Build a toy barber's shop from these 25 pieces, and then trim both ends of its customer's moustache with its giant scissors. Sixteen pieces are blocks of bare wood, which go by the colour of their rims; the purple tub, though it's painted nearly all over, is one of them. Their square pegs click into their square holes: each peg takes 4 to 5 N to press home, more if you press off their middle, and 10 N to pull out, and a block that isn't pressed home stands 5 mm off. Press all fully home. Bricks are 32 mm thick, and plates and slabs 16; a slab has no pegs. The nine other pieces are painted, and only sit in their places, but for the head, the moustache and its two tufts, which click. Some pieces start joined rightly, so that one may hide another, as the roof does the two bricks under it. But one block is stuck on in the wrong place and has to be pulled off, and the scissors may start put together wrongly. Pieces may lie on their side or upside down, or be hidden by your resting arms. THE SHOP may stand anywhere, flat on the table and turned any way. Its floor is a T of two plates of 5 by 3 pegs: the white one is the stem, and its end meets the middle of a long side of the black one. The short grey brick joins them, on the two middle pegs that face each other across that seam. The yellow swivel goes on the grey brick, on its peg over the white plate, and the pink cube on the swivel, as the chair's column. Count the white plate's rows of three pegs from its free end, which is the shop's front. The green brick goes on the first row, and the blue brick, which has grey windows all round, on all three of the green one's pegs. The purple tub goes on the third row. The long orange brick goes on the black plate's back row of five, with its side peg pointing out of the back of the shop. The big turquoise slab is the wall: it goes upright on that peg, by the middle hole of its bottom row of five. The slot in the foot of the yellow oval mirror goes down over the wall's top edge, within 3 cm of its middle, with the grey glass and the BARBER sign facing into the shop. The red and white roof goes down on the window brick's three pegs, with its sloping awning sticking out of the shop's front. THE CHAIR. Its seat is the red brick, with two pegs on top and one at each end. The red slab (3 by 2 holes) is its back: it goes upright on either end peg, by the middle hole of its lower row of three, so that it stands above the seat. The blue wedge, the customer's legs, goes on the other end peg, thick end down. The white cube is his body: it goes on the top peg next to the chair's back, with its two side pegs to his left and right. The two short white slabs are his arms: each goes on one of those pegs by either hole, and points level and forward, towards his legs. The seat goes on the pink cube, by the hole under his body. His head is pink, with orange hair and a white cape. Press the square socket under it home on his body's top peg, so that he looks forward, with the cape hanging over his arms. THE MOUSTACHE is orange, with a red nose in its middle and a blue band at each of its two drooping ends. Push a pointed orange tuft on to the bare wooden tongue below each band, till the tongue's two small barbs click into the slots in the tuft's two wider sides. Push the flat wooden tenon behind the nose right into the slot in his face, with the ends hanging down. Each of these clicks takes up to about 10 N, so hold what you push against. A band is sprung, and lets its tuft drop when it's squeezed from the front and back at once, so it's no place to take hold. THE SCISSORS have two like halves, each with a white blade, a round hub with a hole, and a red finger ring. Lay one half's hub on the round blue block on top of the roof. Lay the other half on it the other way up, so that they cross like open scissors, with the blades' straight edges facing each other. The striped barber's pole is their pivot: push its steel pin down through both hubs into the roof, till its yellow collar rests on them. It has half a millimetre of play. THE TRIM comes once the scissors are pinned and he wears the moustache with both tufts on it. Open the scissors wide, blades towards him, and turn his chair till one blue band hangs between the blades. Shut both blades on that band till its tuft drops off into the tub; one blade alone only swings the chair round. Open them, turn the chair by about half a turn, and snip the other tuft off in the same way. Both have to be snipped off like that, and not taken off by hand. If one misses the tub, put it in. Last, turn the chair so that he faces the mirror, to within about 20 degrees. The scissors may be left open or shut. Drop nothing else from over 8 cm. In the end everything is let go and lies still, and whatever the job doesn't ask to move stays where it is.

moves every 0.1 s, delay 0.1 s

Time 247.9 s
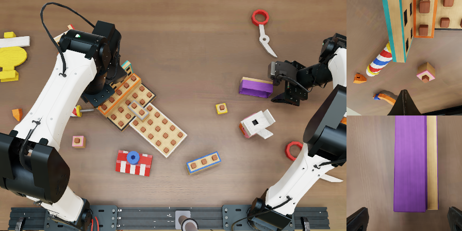C572 R581714339449585508518501598077 L446686322468595498567521429000

R497508508
R498508507
R498509506
R497510506
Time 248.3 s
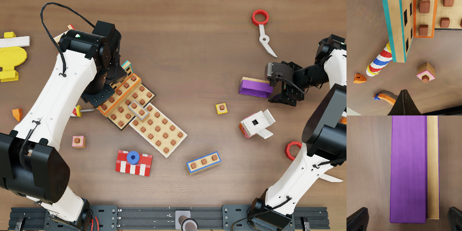C572 R580716340449586509518500598077 L446686322468595498567521429000

R498508505
R499506506
R500504505
R500504505
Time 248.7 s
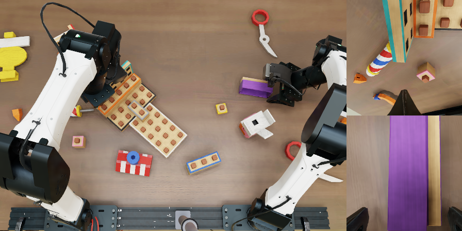C572 R579717340449586510518499598077 L446686322468595498567521429000

R500504504
R500503504
R500504503
R500504503
R500503503
R500503504
R500503504
R500503504
R500503504
R500503503
R500503503
R499501503
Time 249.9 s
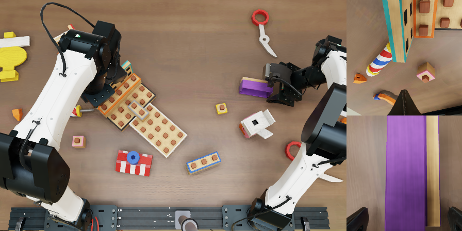C572 R579718340450586510518499598077 L446686322468595498567521429000

R499501503
R499501502
R499501502
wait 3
R499500501500500501460
R499500501500500501460
